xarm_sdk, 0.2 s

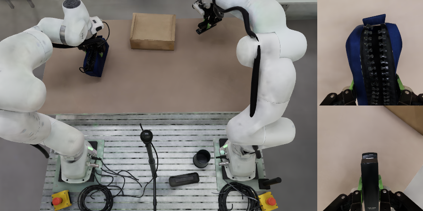R 640 -272 100, -11 17 -98, 84 54 0, 29. L 459 316 101, 0 -1 -100, -17 -99 1, 68. Camera -289 -28 1174, 39 1 -92, -1 -100 -2
right.set_servo_cartesian([640.1, -271.9, 99.9, -179.7, -11.8, 122.6])
right.set_gripper_position(280)
left.set_servo_cartesian([458.6, 316.0, 101.3, 179.6, -0.1, -9.7])
left.set_gripper_position(664)

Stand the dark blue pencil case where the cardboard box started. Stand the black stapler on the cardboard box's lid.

right.set_servo_cartesian([640.9, -272.0, 101.8, -179.8, -11.9, 122.5])
right.set_gripper_position(2)
left.set_servo_cartesian([458.9, 316.2, 103.7, 179.8, -0.1, -9.7])
left.set_gripper_position(271)
